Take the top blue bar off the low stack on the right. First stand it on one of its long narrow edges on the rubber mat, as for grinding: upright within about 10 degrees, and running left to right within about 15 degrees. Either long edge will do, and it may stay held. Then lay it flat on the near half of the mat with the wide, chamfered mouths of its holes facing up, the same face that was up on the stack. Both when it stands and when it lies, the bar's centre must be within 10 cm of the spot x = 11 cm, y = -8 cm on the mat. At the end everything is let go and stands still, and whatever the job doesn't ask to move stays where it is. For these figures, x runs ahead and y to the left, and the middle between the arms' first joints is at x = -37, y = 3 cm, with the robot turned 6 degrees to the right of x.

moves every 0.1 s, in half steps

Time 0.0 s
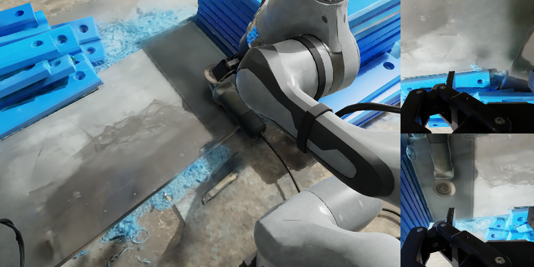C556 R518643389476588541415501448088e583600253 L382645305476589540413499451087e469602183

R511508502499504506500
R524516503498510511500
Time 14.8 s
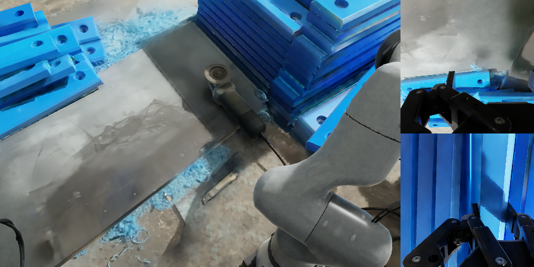C556 R631706415428524565483403517035e599605352 L382645305476589540413499451087e469602183

R496480500506500506490
R502480501507502504490
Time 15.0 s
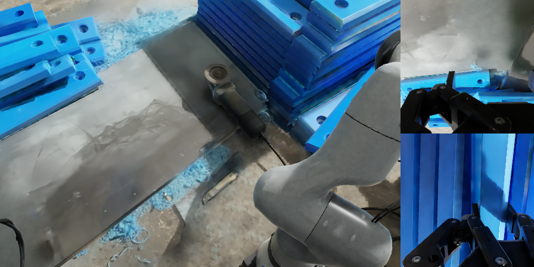C556 R630707414428523565483403516035e599605352 L382645305476589540413499451087e469602183

R502474504505502503490
R501474503504502505490
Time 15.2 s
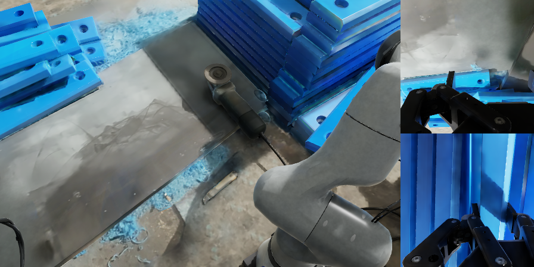C556 R631705415428522566484402515035e599605352 L382645305476589540413499451087e469602183

R498480499
R498490499
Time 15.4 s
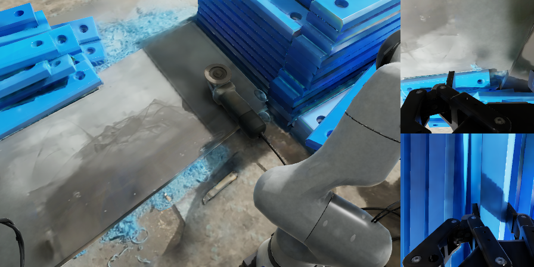C556 R631704415428521566485402515035e599604351 L382645305476589540413499451087e469602183

hold
hold
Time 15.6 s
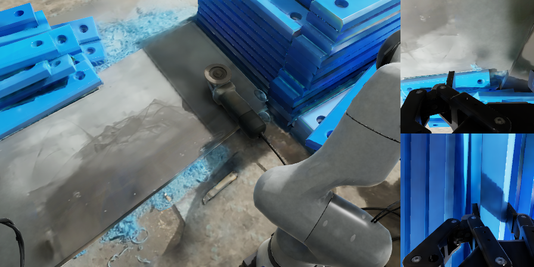C556 R631704415428521566485402514035e599604351 L382645305476589540413499451087e469602183

hold
R491486492494502494490
R482476483488504488490
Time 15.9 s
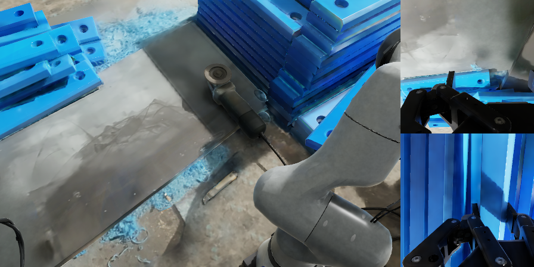C556 R630702414429524566483403517035e597601350 L382645305476589540413499451087e469602183

R471464471481508482490
R465460468479508481490
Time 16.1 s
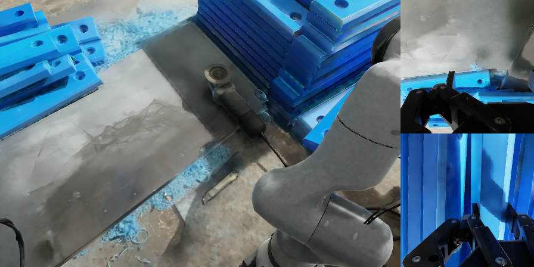C556 R627698411433533566477406524035e590593345 L382645305476589540413499451087e469602183

R466466466479510481490
R467468469479508481490
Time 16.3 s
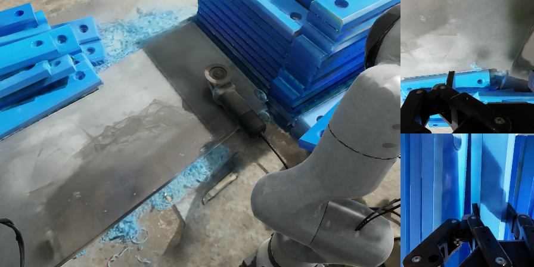C556 R624695408437542565472409532035e582585337 L382645305476589540413499451087e469602183

R466468471479510481490
R466468471479508481490
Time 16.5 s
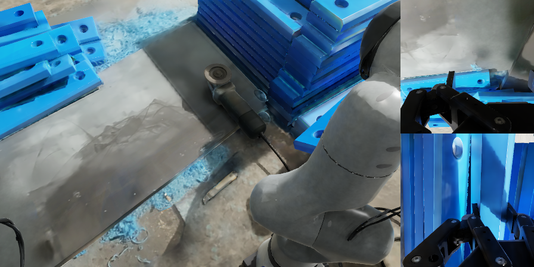C556 R620692405442551564467414540035e575579327 L382645305476589540413499451087e469602183

R461470472481510482490
R459474471479510481490
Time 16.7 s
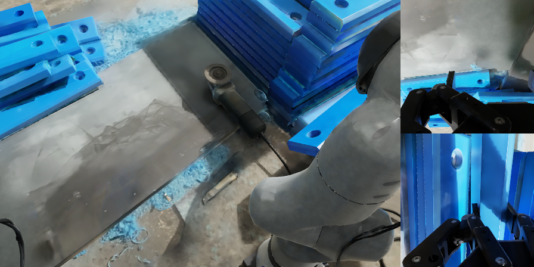C556 R615689402447559561464419547035e569575313 L382645305476589540413499451087e469602183

R452476474478512482490
R447476476478512482490
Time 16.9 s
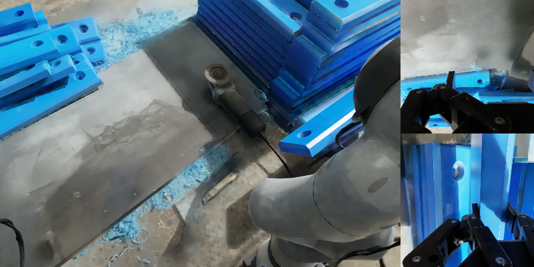C556 R609687399453566558462425555035e563574300 L382645305476589540413499451087e469602183

R448482478480512483490
R449486479481512484490
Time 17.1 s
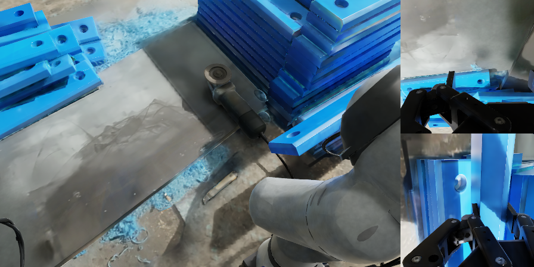C556 R602686396458573554462432562035e558575289 L382645305476589540413499451087e469602183

R447486483482510487490
R449484484481512484490
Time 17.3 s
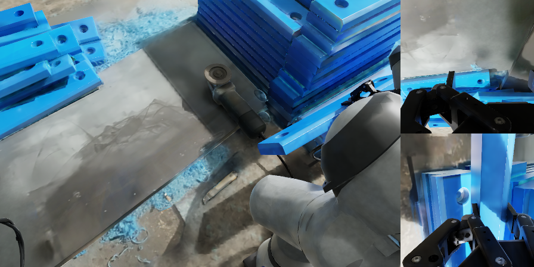C556 R595685393462578550462438568035e551576282 L382645305476589540413499451087e469602183

R451484485481512484490
R448482486483512485490
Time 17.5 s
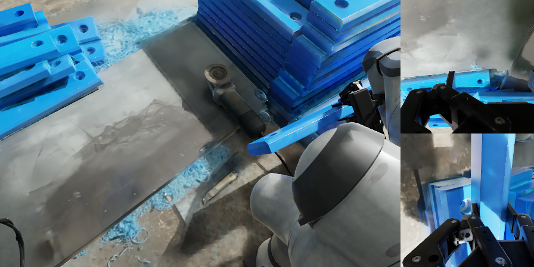C556 R588685391467583545463445575035e544579276 L382645305476589540413499451087e469602183

R450482487483512485490
R451478489484512484490
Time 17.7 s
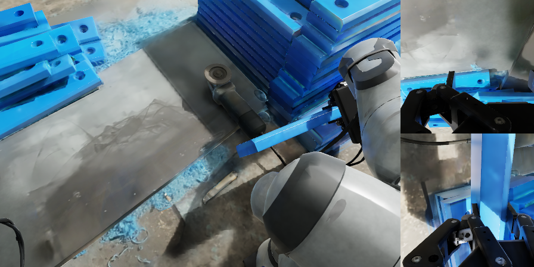C556 R582684388472587540464452580035e537582271 L382645305476589540413499451087e469602183

R449478488484512484490
R446478489485510486490
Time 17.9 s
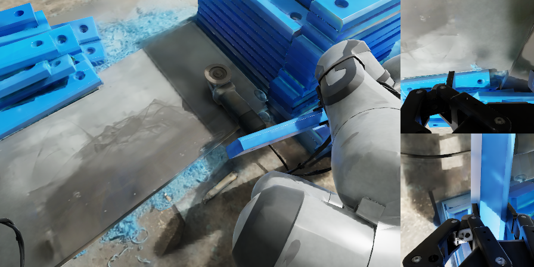C556 R575683386477591534466459585035e531587266 L382645305476589540413499451087e469602183

R448478490485510486490
R448474493487510487490
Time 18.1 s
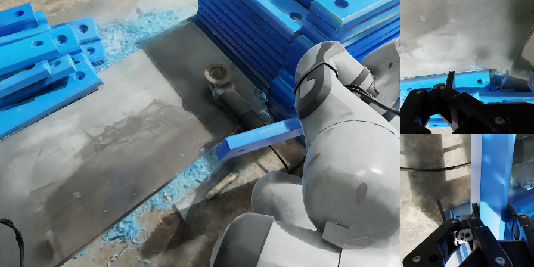C556 R569683383482594528468467589035e526591263 L382645305476589540413499451087e469602183

R446474496487508487490
R441476498488506488490
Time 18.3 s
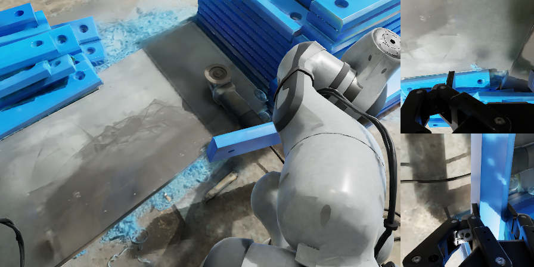C556 R562682381485596522470474592035e523595259 L382645305476589540413499451087e469602183

R439476501491506488490
R440474504493506489490
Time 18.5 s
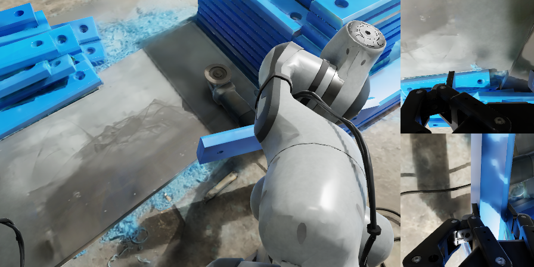C556 R556681379489598518472480594035e522597257 L382645305476589540413499451087e469602183

R436476506492504490490
R435478508492502490490
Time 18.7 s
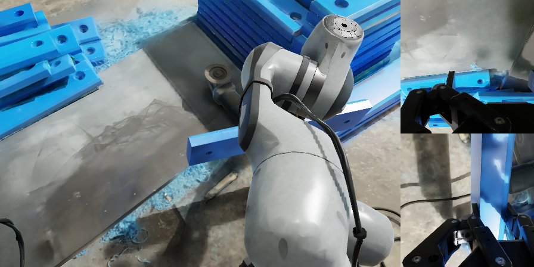C556 R549681378492599513474486595035e521599255 L382645305476589540413499451087e469602183

R433478511495500492490
R433480511497498494490
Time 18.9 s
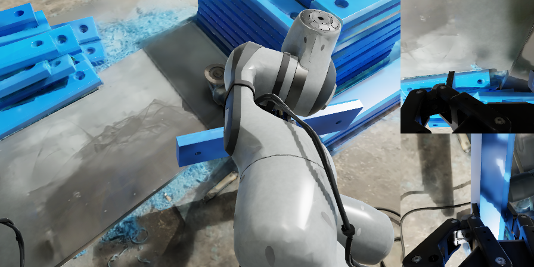C556 R542680377495599509474490596035e522600254 L382645305476589540413499451087e469602183

R433482511499498495490
R433482516499498495490
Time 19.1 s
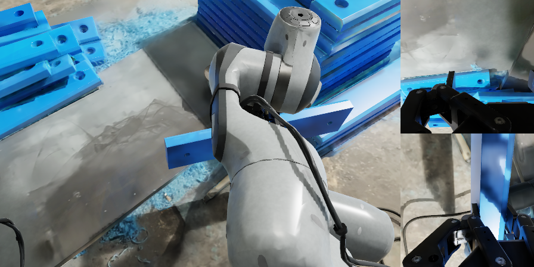C556 R535680376497600507474492596035e522600254 L382645305476589540413499451087e469602183

R431482519500496496490
R429482518499494497490
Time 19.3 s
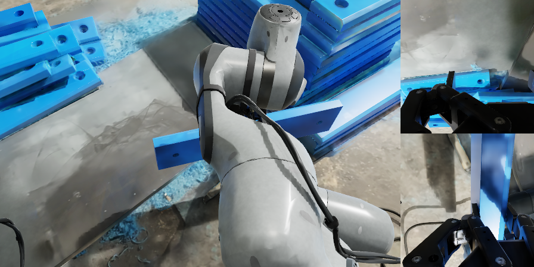C556 R528680377498600505473495596035e523599254 L382645305476589540413499451087e469602183

R428484520501494498490
R428486520501492498490
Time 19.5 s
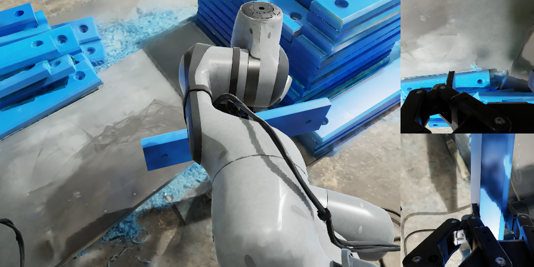C556 R520679377498600503472496596035e523598255 L382645305476589540413499451087e469602183

R428486523504492498490
R429486526505490499490
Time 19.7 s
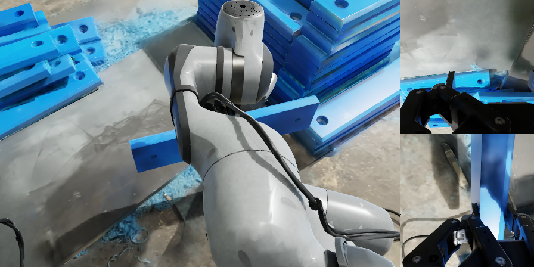C556 R513679377499600503470497595035e523596257 L382645305476589540413499451087e469602183

R426486526506490501490
R426488526506490501490
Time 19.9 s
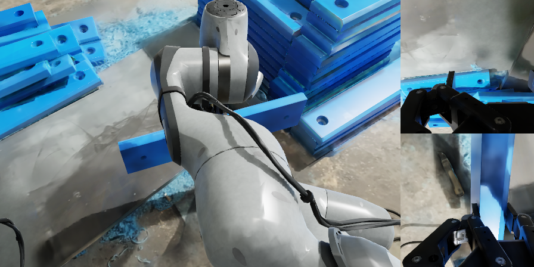C556 R506680378499600503467497594035e523595258 L382645305476589540413499451087e469602183

R426488526504490500490
R426486526504490500490
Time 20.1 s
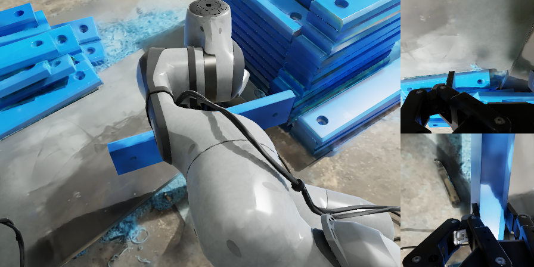C556 R499680378499600503465497593035e523593261 L382645305476589540413499451087e469602183

R425486525503492502490
R425486528506492501490
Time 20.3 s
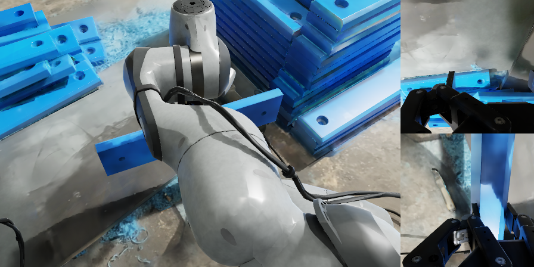C556 R492680379499600502463497593035e523592264 L382645305476589540413499451087e469602183

R426488526506490501490
R423488524506490501490
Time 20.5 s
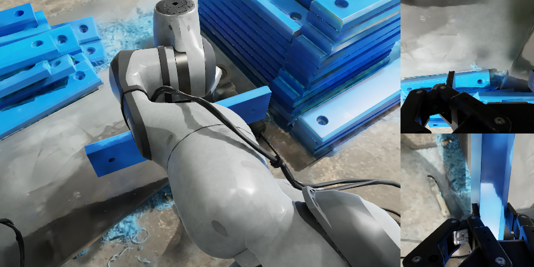C556 R487680380499600503461497592035e522591265 L382645305476589540413499451087e469602183

R423486524505490503490
R423484529505490503490
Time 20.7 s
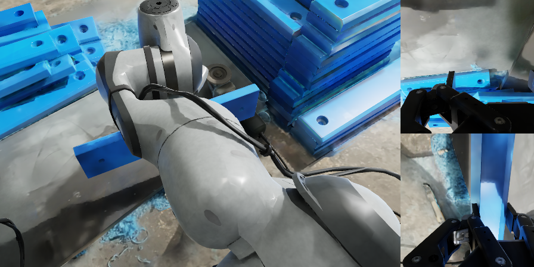C556 R478680381499600503458497591035e520589269 L382645305476589540413499451087e469602183

R422484526505490503490
R422486526506490501490
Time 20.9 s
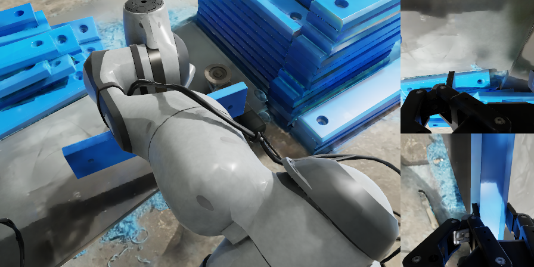C556 R471680381498600503456497590035e519588273 L382645305476589540413499451087e469602183

R424490527506490501490
R423492529503490502490
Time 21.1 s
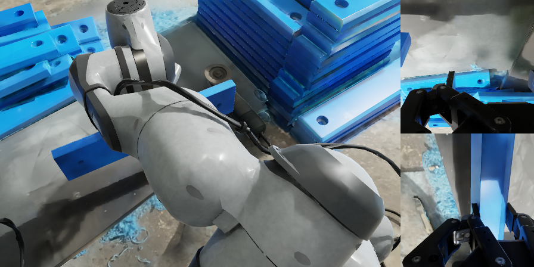C556 R464681382499600503453497588035e517587276 L382645305476589540413499451087e469602183

R424498534503488502490
R425502537505486503490
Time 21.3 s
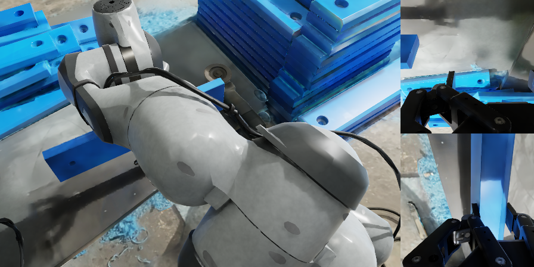C556 R457683384499600502450498587035e515586282 L382645305476589540413499451087e469602183

R429512537507486504490e488486563
R432518537505486503490e486490564
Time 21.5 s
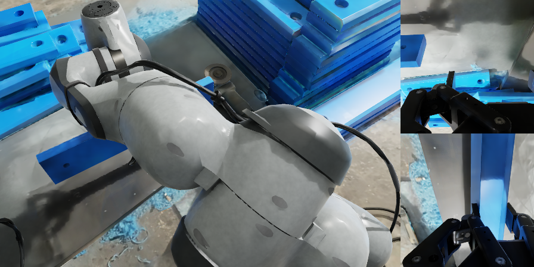C556 R452687386499600502447498585035e513586287 L382645305476589540413499451087e469602183

R434522540504486505490
R435524543504484505490
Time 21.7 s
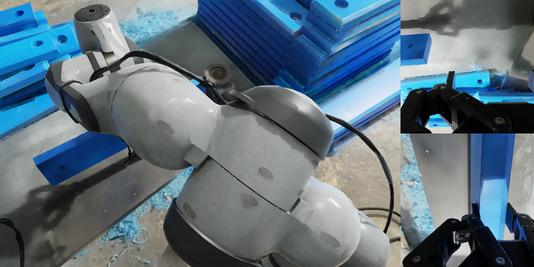C556 R447691388500600502444498582035e510586293 L382645305476589540413499451087e469602183

R437528540506484506490
R439528536506486506490
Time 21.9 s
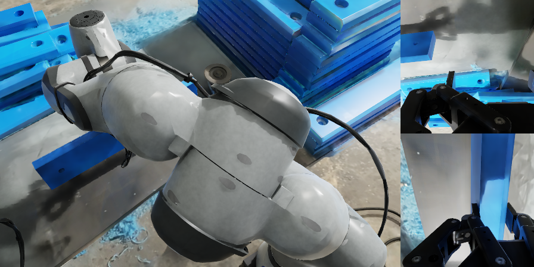C556 R442697391500600502440498580035e505588297 L382645305476589540413499451087e469602183

R455506529506490506490
R465504524506492506490
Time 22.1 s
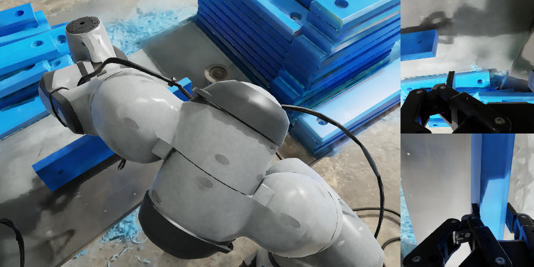C556 R440700392500600502439498579035e502591298 L382645305476589540413499451087e469602183

R468504518505492508490
R470504519505492508490
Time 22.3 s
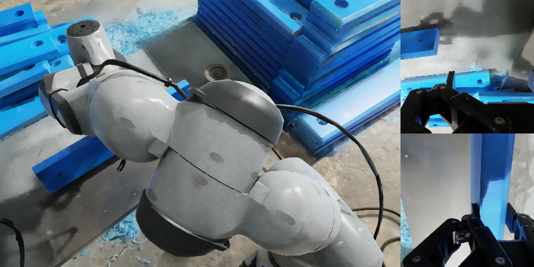C556 R439704392500600502438498578035e500592299 L382645305476589540413499451087e469602183

R475502522506494506490
R476494516505496508490
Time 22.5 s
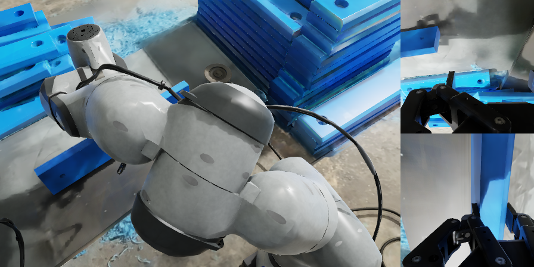C556 R439706393500600502437498578035e498594300 L382645305476589540413499451087e469602183

R477496515505496508490
R479494516506494506490
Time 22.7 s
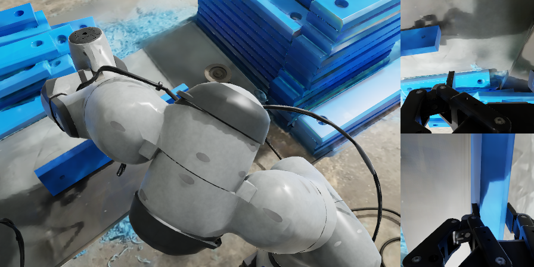C556 R438708393500600501437499578035e498594300 L382645305476589540413499451087e469602183

R479486516506494506490
R477482515506496506490
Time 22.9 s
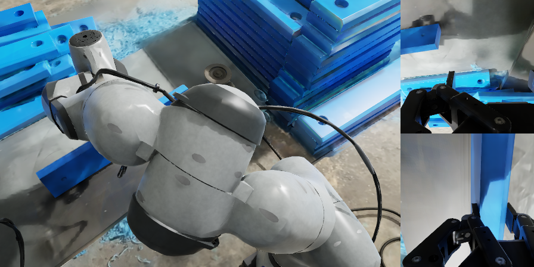C556 R438710393500600501437499578035e497595300 L382645305476589540413499451087e469602183

R479482516506496506490
R481488517506496506490
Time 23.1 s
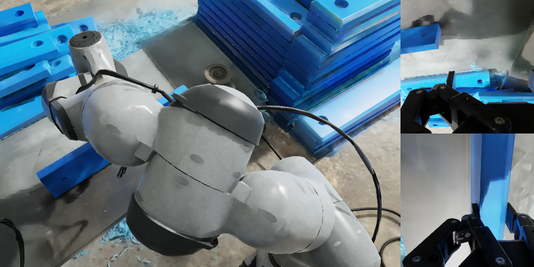C556 R438711393500600501437499578035e496596300 L382645305476589540413499451087e469602183

R479490516505496508490
R479486516507496509490
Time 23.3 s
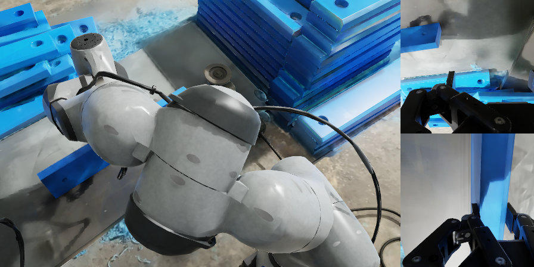C556 R438712393500600501437499578035e496596301 L382645305476589540413499451087e469602183

R480478514508496507490e503498495
R480476514508496507490e503498495
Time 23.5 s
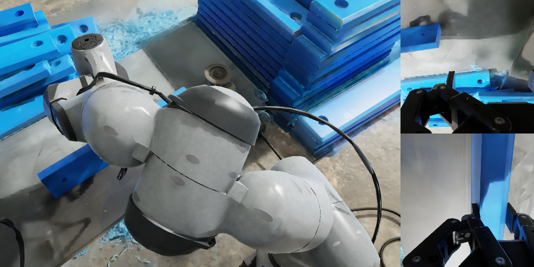C556 R438712393499600501437499578035e495596300 L382645305476589540413499451087e469602183

R480476514506496506490
R480476514506494506490
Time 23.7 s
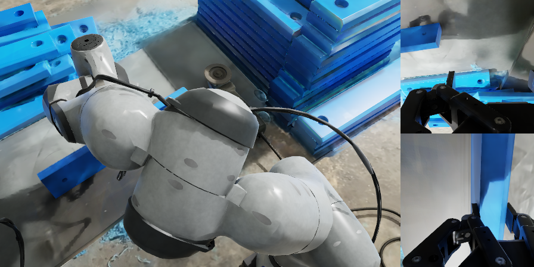C556 R438712393499600502437498577035e495597300 L382645305476589540413499451087e469602183

R480476514506494506490
R488480509504498505490
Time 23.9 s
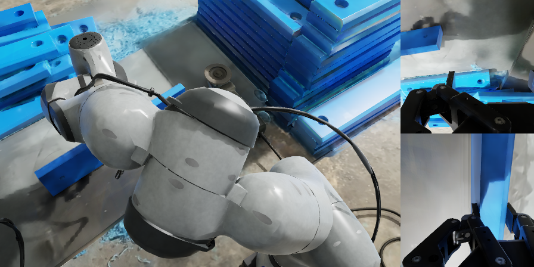C556 R436711395498600504436496577035e495597300 L382645305476589540413499451087e469602183

R496488502
R499494502
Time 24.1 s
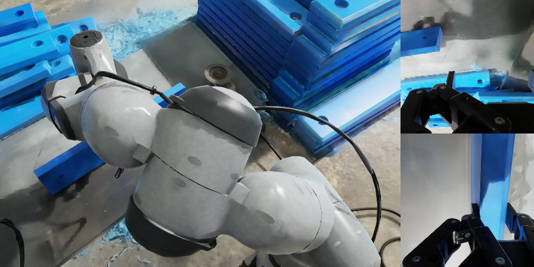C556 R436710395497600504436495577035e496596300 L382645305476589540413499451087e469602183

R497496501
R497496501
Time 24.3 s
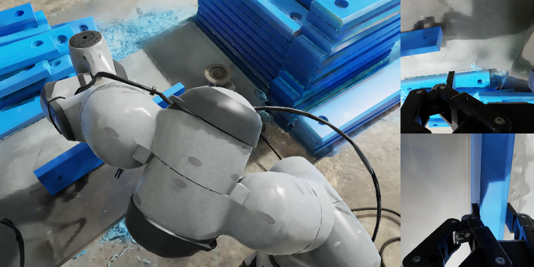C556 R436710395497600504436495576035e496596300 L382645305476589540413499451087e469602183

hold
hold
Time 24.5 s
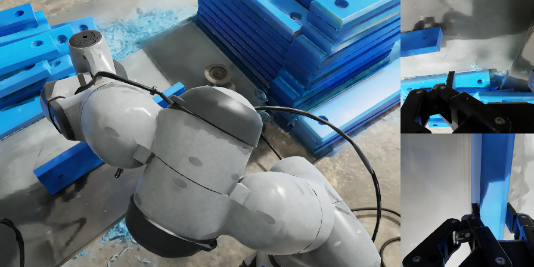C556 R436709395497600504436495576035e496596300 L382645305476589540413499451087e469602183

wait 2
R500506500
R500512500
R499516502
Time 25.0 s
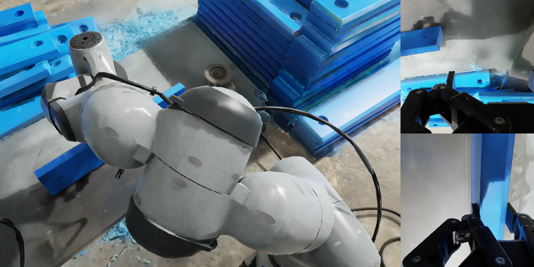C556 R436710394497600504436495576035e496596300 L382645305476589540413499451087e469602183

R498516503
R498516503
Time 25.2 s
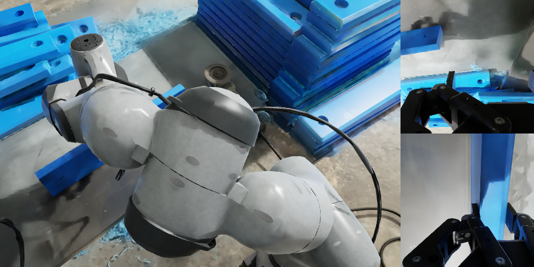C556 R436712395497600504436495576035e495596300 L382645305476589540413499451087e469602183

R497516501
R497516501
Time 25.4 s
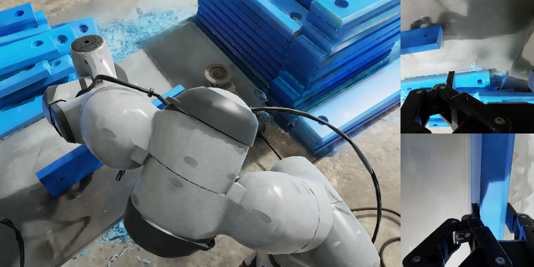C556 R436712395497600504436495576035e495597300 L382645305476589540413499451087e469602183

R499520502
R499524502
R499530502
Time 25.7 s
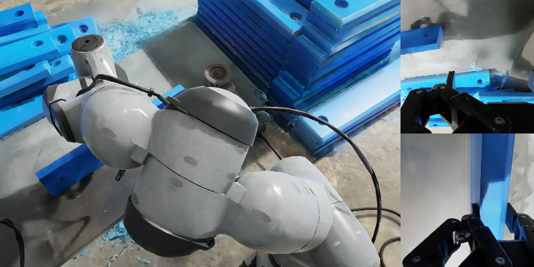C556 R436712395497600504436495576035e495597300 L382645305476589540413499451087e469602183

R500500500
hold
